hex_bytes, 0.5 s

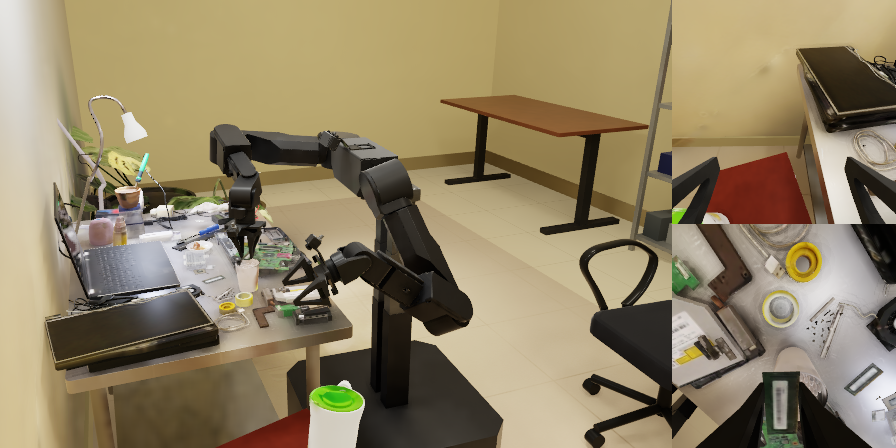R -251 676 1603, 1 100 -9, -97 3 22, 26. L -99 632 1281, -89 37 -28, -32 -3 95, 99. Base. Camera 806, 0 34 94, 100 0 0

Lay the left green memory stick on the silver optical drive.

9362AF91B84690345ED8980080080080080080001D800800800
